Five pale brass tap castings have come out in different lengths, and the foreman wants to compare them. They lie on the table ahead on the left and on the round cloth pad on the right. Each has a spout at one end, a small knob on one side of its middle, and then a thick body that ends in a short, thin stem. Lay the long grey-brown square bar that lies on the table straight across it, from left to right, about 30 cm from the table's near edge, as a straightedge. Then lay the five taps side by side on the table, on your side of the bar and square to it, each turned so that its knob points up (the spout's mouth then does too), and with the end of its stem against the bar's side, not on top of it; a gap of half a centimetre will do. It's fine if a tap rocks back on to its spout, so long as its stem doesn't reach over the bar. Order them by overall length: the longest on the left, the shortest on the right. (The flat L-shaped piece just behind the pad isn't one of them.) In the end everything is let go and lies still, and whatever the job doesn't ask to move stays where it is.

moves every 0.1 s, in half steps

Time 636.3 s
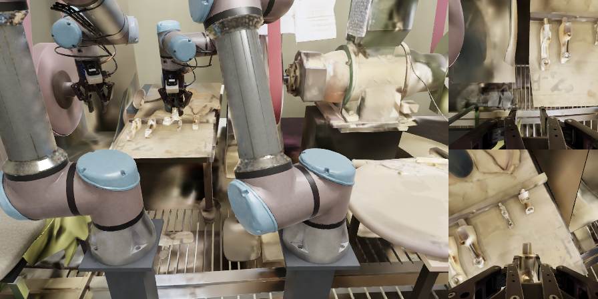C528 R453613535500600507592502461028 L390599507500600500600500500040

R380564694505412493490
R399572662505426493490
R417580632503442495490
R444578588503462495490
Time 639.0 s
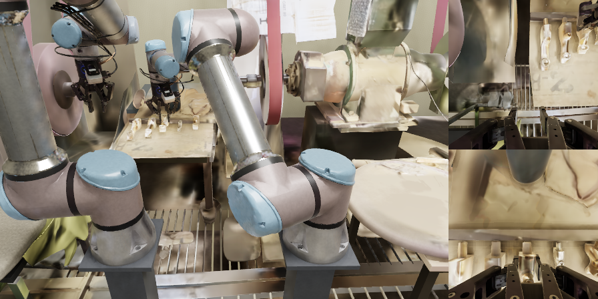C528 R436632562500600509600500500028 L390599507500600500600500500040

R502500500500500500512
R502488500500500500512
R502478498
R499448496
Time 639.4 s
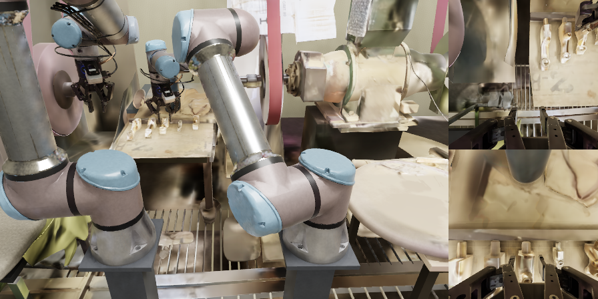C528 R437632562500600509600500500040 L390599507500600500600500500040

R499420496
R492398489
R488384480
R483394475502498502521
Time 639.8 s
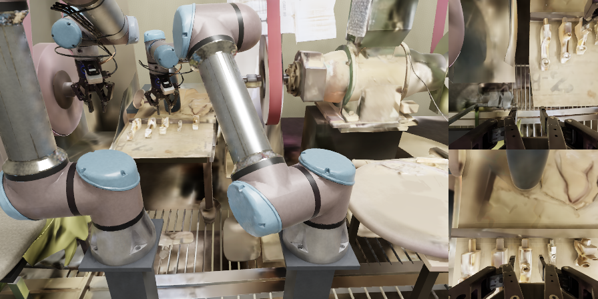C528 R436622561501600508600499500040 L390599507500600500600500500040

R482406471502498502521
R485432476502498502521
R489454484500498502521
R492472489500500500512
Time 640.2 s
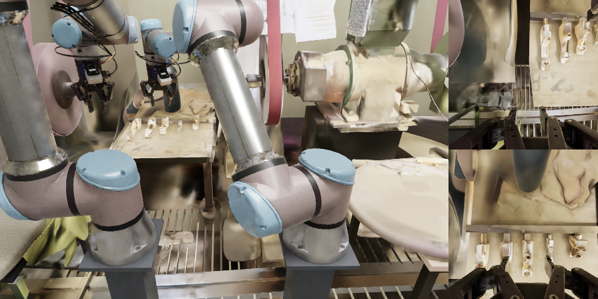C528 R435613558500600509600500501061 L390599507500600500600500500040

R495484495
R495488497
R498490498
R498492498
